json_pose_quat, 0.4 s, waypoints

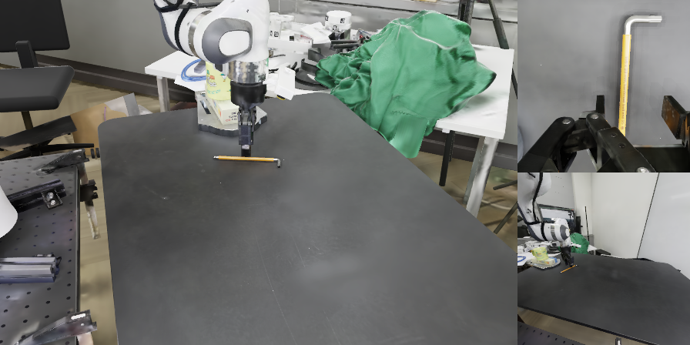R 545 153 38, -2 -1 -100, -37 -93 2, 56. Camera 263 -804 585, 26 81 -53, 95 -31 0
{"arm": {"position": [0.545, 0.153, 0.038], "rotation": [0.006, 0.982, -0.190, -0.007], "gripper": 0.056}}

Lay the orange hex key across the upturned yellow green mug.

{"arm": {"position": [0.549, 0.156, 0.012], "rotation": [0.003, 0.981, -0.193, -0.002], "gripper": 0.042}}
